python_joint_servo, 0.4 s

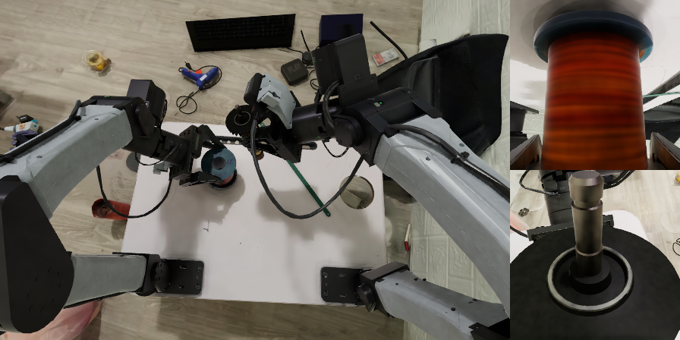R joints 24 85 62 -33 -50 -36, 264 30 445, 2 84 -54, 97 -14 -18, 29. L joints 0 93 52 -53 48 -89, 241 104 335, -6 -74 -67, 100 -2 -7, 73. Camera 84 4 871, 26 3 -96, 5 -100 -2
right.servo_j([0.423, 1.484, 1.080, -0.580, -0.865, -0.631])
right.gripper.move(0.029)
left.servo_j([-0.004, 1.629, 0.903, -0.933, 0.839, -1.547])
left.gripper.move(0.073)

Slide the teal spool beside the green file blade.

right.servo_j([0.396, 1.457, 1.004, -0.358, -1.054, -0.449])
right.gripper.move(0.000)
left.servo_j([-0.195, 1.648, 0.989, -0.874, 0.892, -1.651])
left.gripper.move(0.032)
